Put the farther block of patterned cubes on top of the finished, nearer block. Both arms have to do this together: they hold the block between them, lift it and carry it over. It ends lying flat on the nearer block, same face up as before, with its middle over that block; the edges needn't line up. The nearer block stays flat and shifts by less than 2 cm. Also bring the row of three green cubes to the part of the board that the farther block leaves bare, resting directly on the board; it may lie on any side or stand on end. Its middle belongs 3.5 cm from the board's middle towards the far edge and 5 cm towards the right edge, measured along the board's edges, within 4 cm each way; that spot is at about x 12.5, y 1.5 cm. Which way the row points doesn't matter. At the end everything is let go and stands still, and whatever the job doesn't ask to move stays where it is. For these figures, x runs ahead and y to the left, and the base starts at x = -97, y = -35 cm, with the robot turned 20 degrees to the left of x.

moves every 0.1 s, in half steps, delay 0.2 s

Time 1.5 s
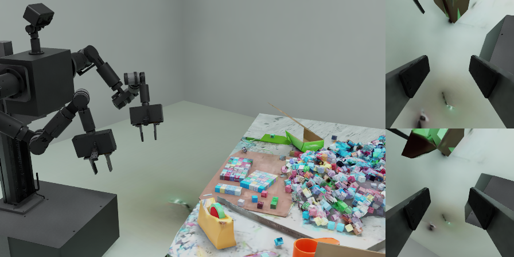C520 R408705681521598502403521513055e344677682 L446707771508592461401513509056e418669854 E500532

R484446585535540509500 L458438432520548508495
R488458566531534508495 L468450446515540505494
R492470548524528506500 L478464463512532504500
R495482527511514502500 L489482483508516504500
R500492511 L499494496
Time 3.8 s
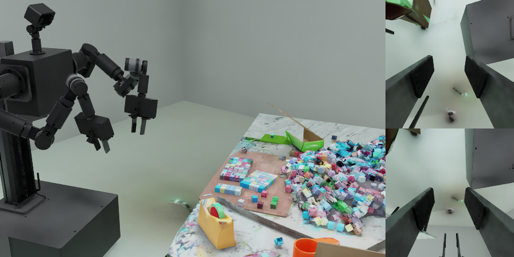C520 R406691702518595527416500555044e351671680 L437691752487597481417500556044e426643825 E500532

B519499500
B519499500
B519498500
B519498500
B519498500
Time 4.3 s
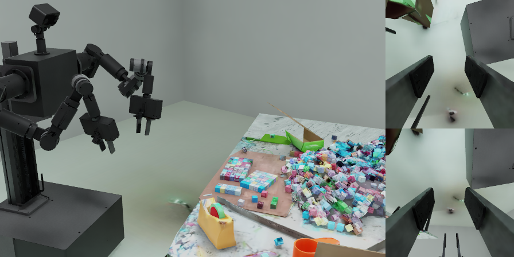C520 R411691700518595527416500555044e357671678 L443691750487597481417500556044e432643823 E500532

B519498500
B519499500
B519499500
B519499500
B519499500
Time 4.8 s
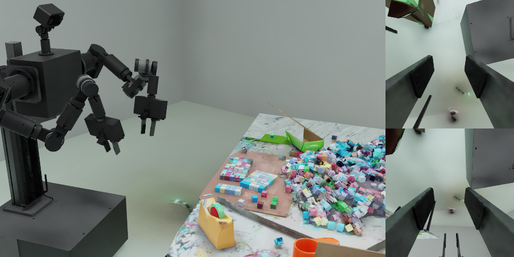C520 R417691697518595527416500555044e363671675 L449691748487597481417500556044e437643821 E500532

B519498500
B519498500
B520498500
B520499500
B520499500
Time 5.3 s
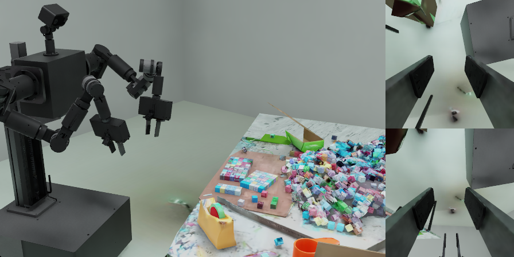C520 R423691695518595527416500555044e369671673 L455691745487597481417500556044e444643818 E500532

B519499500
B519498500
B519498500
B519498500
B519499500
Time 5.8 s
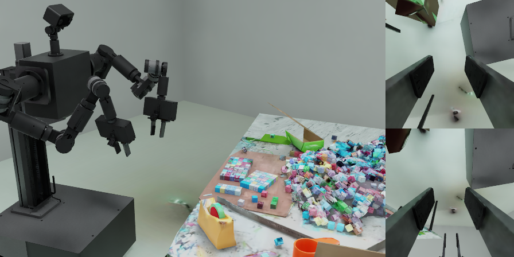C520 R429691693518595527416500555044e374671671 L460691743487597481417500556044e449643816 E500532

B519499500
B519499500
B519499500
B519498500
B519498500
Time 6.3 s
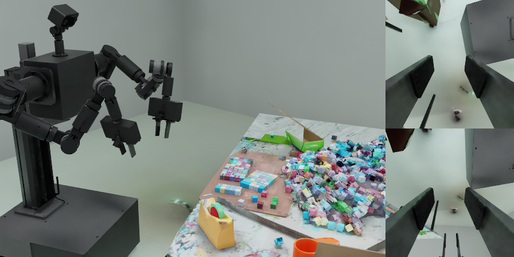C520 R434691691518595527416500555044e380671669 L466691741487597481417500556044e455643814 E500532

B519498500
B520498500
B520499500
B520499500
B519499500
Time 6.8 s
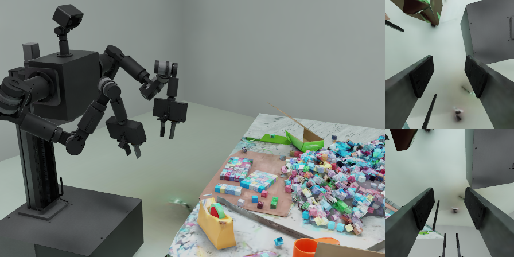C520 R440691688518595527416500555044e386671666 L472691739487597481417500556044e460643811 E500532

B519499500
B519498500
B519498500
B519498500
B519498500
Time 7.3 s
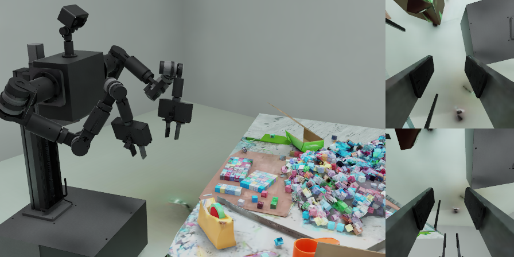C520 R446691686518595527416500555044e391671664 L477691737487597481417500556044e466643809 E500532

B519499500
B519499500
B519499500
B519499500
B519498500
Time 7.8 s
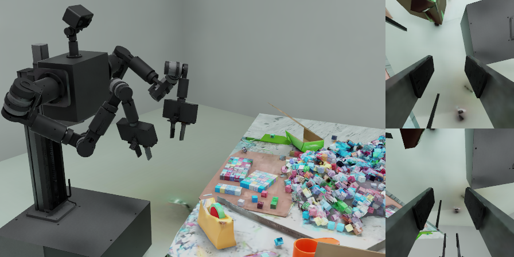C520 R452691684518595527416500555044e397671662 L483691734487597481417500556044e472643807 E500532

B519498500
B520498500
B520498500
B520499500
B519499500
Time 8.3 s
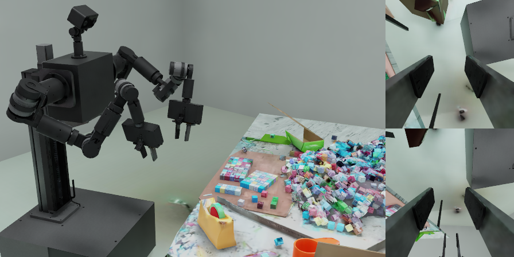C520 R457691681518595527416500555044e403671659 L489691732487597481417500556044e477643805 E500532

B519499500
B519499500
B519498500
B519498500
B519498500
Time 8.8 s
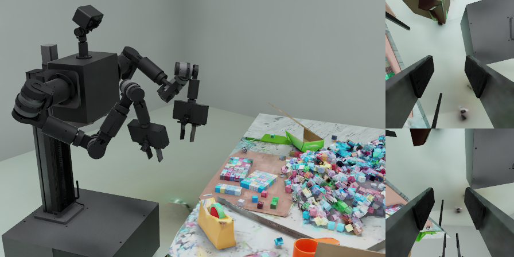C520 R464691679518595527416500555044e409671657 L495691729487597481417500556044e484643802 E500532

B519498500
B519499500
B519499500
B519499500
B519499500
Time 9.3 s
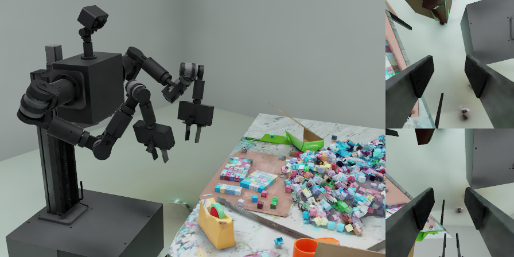C520 R469691677518595527416500555044e414671655 L500691727487597481417500556044e489643800 E500532

B519498500
B519498500
B520498500
B520498500
B520499500
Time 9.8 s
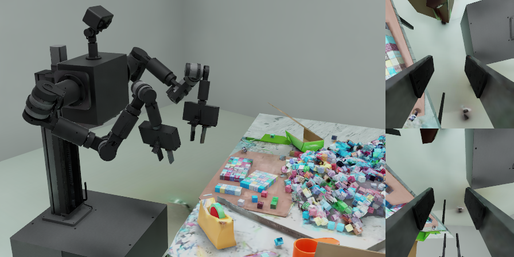C520 R475691674518595527416500555044e420671652 L506691725487597481417500556044e495643798 E500532

B519499500
B519499500
B519499500
B519498500
B519498500
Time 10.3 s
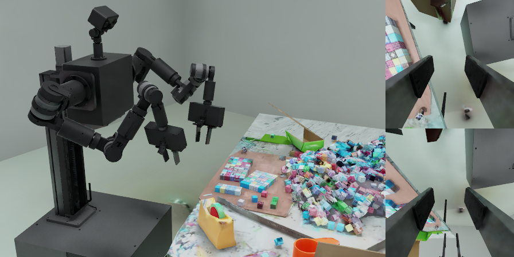C520 R480691672518595527416500555044e426671650 L512691723487597481417500556044e501643795 E500532

B519498500
B519499500
B519499500
B519499500
B519498500
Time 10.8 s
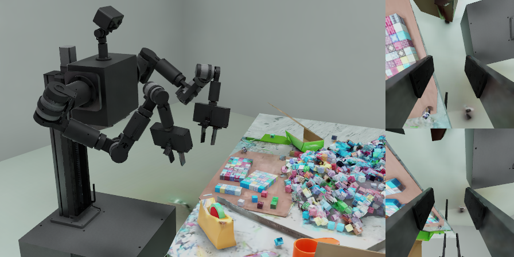C520 R486691670518595527416500555044e432671648 L518691720487597481417500556044e506643793 E500532

B519498500
B520498500
B520499500
B520499500
B519499500
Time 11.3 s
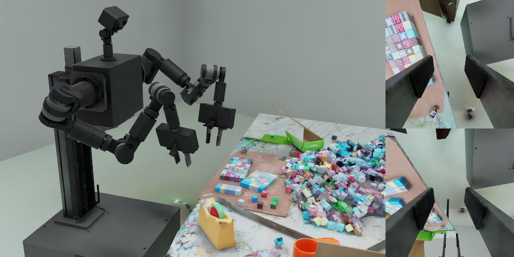C520 R492691668518595527416500555044e437671645 L523691718487597481417500556044e512643791 E500532

B519499500
B519498500
B519498500
B519498500
B519498500
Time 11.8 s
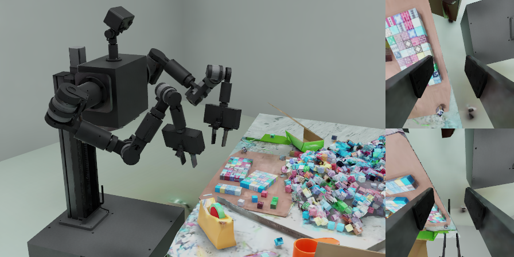C520 R498691665518595527416500555044e443671643 L529691716487597481417500556044e518643788 E500532

B519499500
B519499500
B519499500
B519499500
B519498500
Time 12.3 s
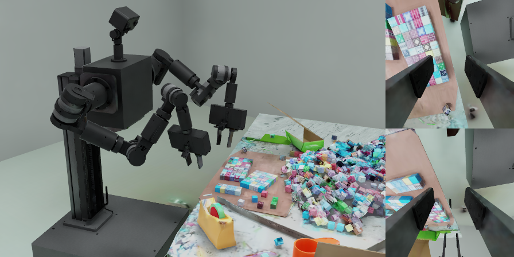C520 R503691663518595527416500555044e449671641 L535691713487597481417500556044e524643786 E500532

B519498500
B520498500
B520498500
B520499500
B519499500
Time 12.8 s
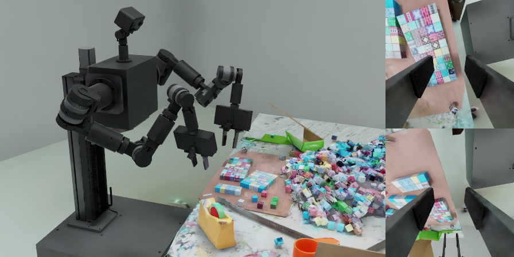C520 R509691661518595527416500555044e455671639 L541691711487597481417500556044e529643784 E500532

B519499500
B519499500
B519498500
B519498500
B519498500
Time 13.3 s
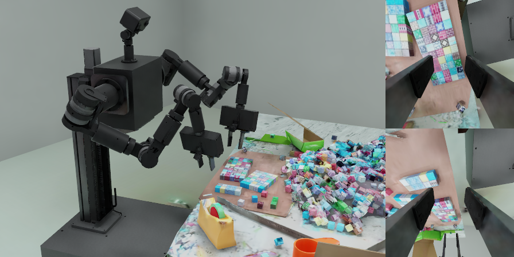C520 R515691658518595527416500555044e460671636 L546691709487597481417500556044e535643782 E500532

B519499500
B519499500
B519499500
B519499500
B519498500
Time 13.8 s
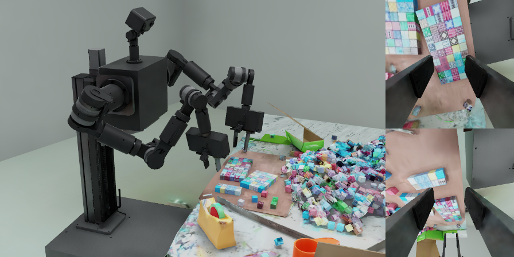C520 R521691656518595527416500555044e466671634 L552691707487597481417500556044e541643779 E500532

B519498500
B520498500
B520498500
B520499500
B519499501
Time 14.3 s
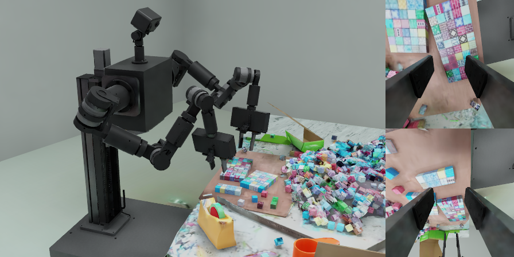C520 R526691654518595527416500555044e472671632 L558691704487597481417500556044e547643777 E500532

B519499500
B519499500
B519498500
B519498500
B519498500
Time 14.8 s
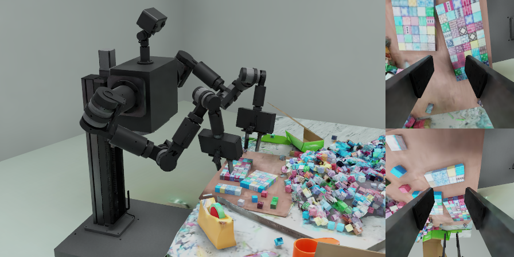C520 R532691651518595527416500555044e478671629 L564691702487597481417500556044e552643775 E500532

B519498500
B519499500
B519499500
B519499500
B519499500
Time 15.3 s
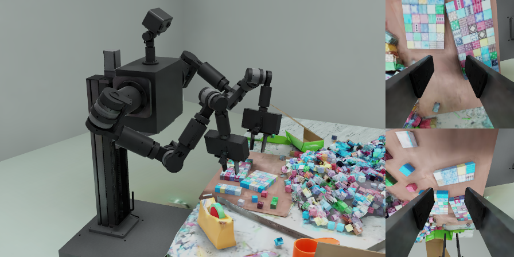C520 R538691649518595527416500555044e483671627 L569691700487597481417500556044e558643772 E500532

B520498500
B515498500
B510498500
hold
hold
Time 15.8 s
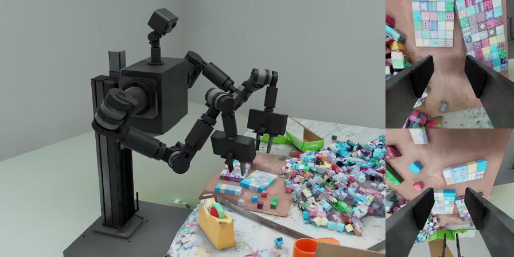C520 R543691647518595527416500555044e489671625 L575691697487597481417500556044e563643770 E500533

hold
E483621
E483621
E493578
E499520
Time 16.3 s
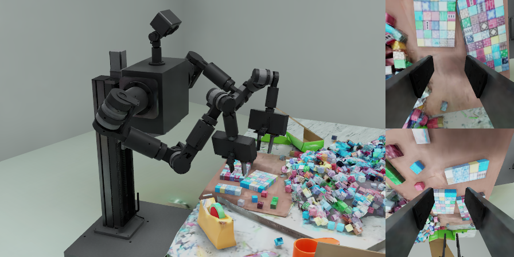C520 R544691647518595527416500555044e489671625 L575691697487597481417500556044e564643770 E498542

hold
hold
R518510505502502499500 L508512488500500500492
R533522512 L518524475500500500492
R543540514 L523538468500500500490
R548552516501502502500e502498469 L524550466500500500492
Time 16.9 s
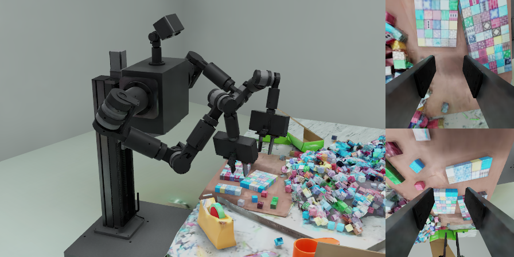C520 R546693647518595527417500555044e489671624 L577693696487597481417500555037e564643769 E497556

R536546513e500498461 L518546475500500500489
R521538504 L509536485500500500491
R507518501 L504518494
R500506500 L501504497
hold
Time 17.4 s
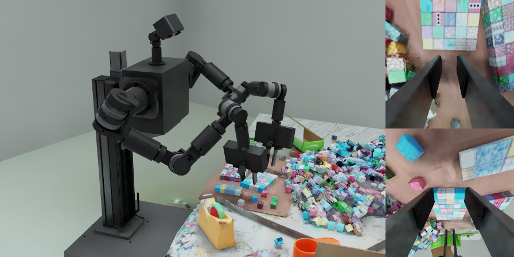C520 R555703651518594528417499556044e489671620 L581703690487597481417500555020e561642763 E497556

hold
hold
R502504499500502500461 L500504500
R502508499500502500461 L500508500
R502514499500500500485 L499514498498502501500
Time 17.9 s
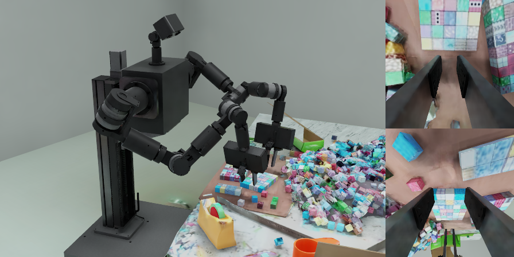C520 R555703651518594528417499556033e489672620 L581704689487597481417500555020e561642763 E497556

R502518499500500500505e497500467 L499518498
R502520499e498498460 L502520499
R501522497 L502520499
R500520500 L499520498499502498500
R500518500 L497520499
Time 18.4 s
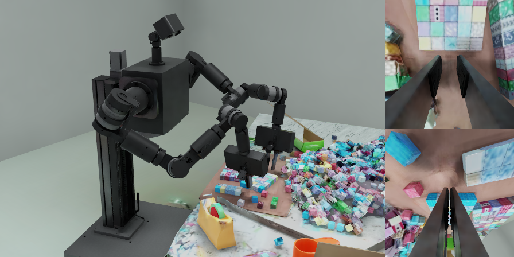C520 R556708650518594527418500557002e488672614 L582708689486597480417500556020e560644763 E497556

R503518501e498496475 L497518499e503498501
R503518503e500494470 L499518498e502496499
R503512503 L498510494
R505504507 L494504492
R504502505 L496502495
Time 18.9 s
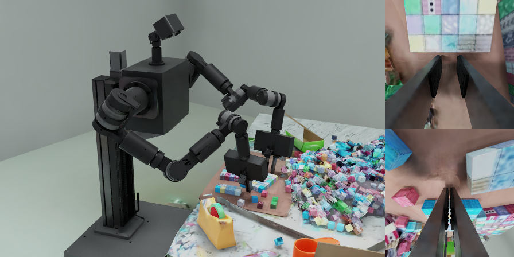C520 R556713651518595527417499556002e487673611 L581712688487597479418501557020e560645763 E497556

hold
Re503496492
Re502496490
hold
hold
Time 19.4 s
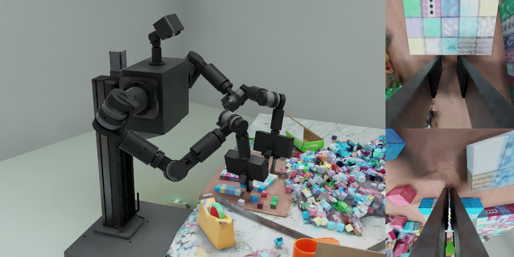C520 R556713652518595527417499556002e487672611 L580712687487597480418501557020e560645763 E497556

hold
hold
hold
R501500502 L498500496
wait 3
R507500512 L493500490
R508500514 L490500487
R506500508 L494500492
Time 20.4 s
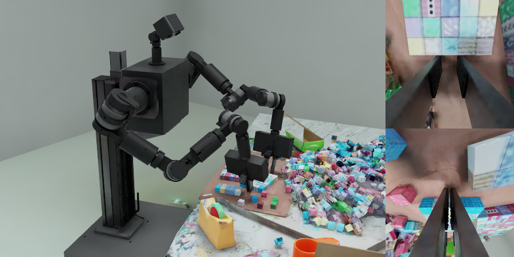C520 R557713652518595527418499557002e488672611 L580713687487597480418501557020e559645762 E497556

R502500506 L498500494
R501492502 L497492497
R501484502 L497486497
R501474502 L498474496
R501466502 L498466496
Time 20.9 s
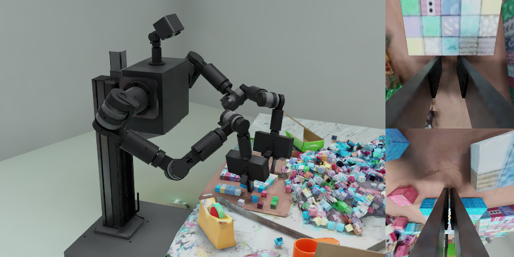C520 R557713652517595526418499557002e489670611 L580712687488598481418501557020e559644761 E497556

R502464504e515474485 L498464494
R502466504e516472482 L497464497
R501470502 L497470497
R502476504 L498478494
R502488504 L498488494
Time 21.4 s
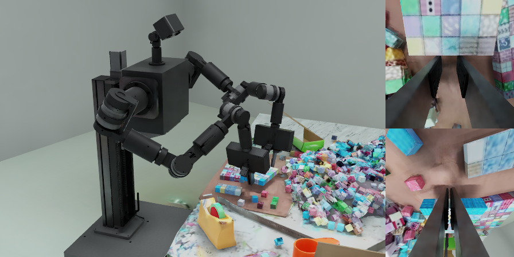C520 R557705652517595526418499557002e491666609 L580704687488598482417501556020e560641761 E497556

R502496504 L497496497
L497498497
L497498497
L498498496
L496500495
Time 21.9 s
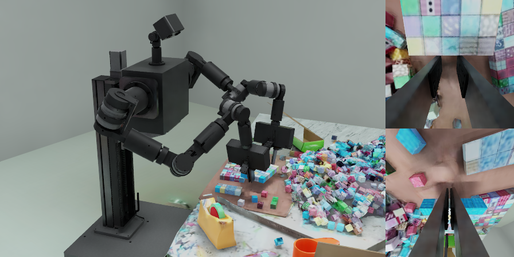C520 R558702652517595526418500557002e492664609 L581702687488598481417501556020e560639761 E497556

L496500495
L498498496
L498498496
L497500497
L496500495
L498498494
L498498496
L497498497
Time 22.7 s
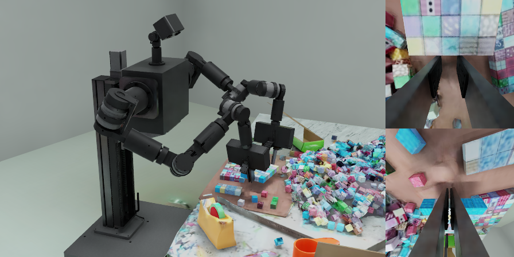C520 R558702652517595526418500557002e492664609 L580702687488598482417501556020e560639761 E497556

L496498495
L498500494
L498500496
L497498497
L497498497
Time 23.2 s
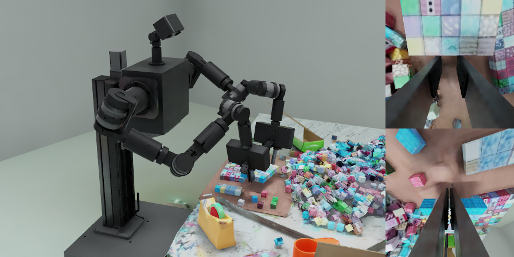C520 R558702652517595526418500557002e492664609 L581702687488598482417501556020e560639761 E497556

L498498496
L498500494
L498500494
L497500497
L497498497
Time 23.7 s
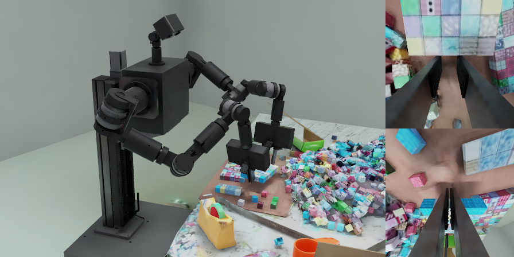C520 R558702652517595526418500557002e492664609 L580702687488598482417501556020e560639761 E497556

L498498494
L498498494
L497498497
L497500497
L496500495
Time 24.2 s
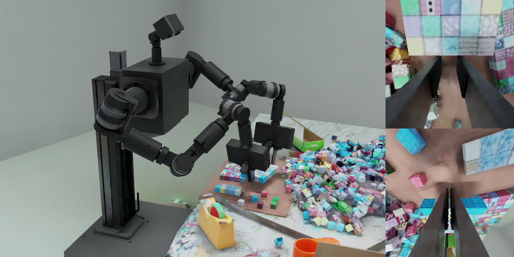C520 R558702652517595526418500557002e492664609 L580702687488598482417501556020e560639760 E497556

L498498494
L498498496
L497498497
L497500497
L498500494
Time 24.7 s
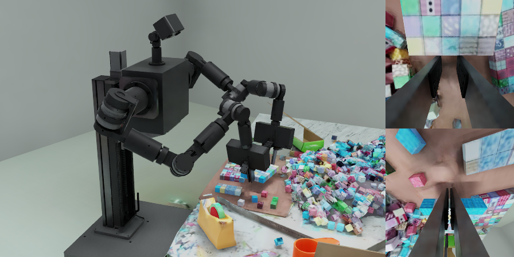C520 R558702652517595526418500557002e492664609 L581702687488598482417501556020e560639761 E497556

L498498494
L497498497
L497500497
L498500494
L498498496
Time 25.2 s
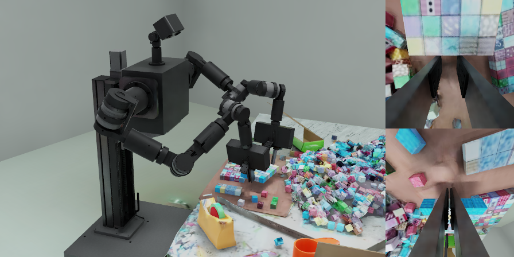C520 R558702652517595526418500557002e492664609 L580702687488598482417501556020e560639761 E497556

L497498497
L496500495
L498500496
L498498496
L496498495
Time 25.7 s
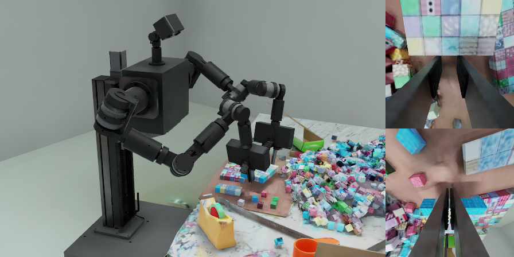C520 R558702652517595526418500557002e492665610 L581702687488598482417501556020e561641762 E497556

L496498495
R491500515 L489498509
R481500528 L479500522
R472502545 L468502538
R462502558 L459504552
R454500570 L452504564
R452500575e496508521 L448504571
R454500574e500502515 L449504568
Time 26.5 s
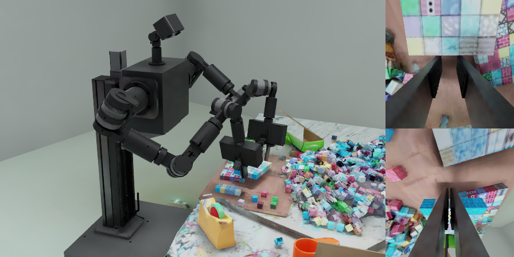C520 R550703662517595525418500557002e491668613 L573702697489598481417501556020e563649771 E497556

R456502569 L451502563e488554542
R464504557 L460506550e482550529
R470508548 L466512538
R484516529e502496490 L479516522
R491522515e505492476 L489522509
